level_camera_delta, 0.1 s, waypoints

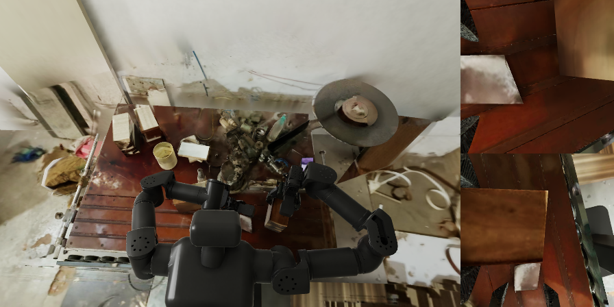R 237 1100 333, -5 99 -16, -96 0 29, 81. L 82 1292 316, 40 91 -14, -35 0 -94, 92. Camera 1307, 1 87 49, 100 -1 0

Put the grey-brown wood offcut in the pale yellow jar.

R500500500500500500458 L502509497500500500496
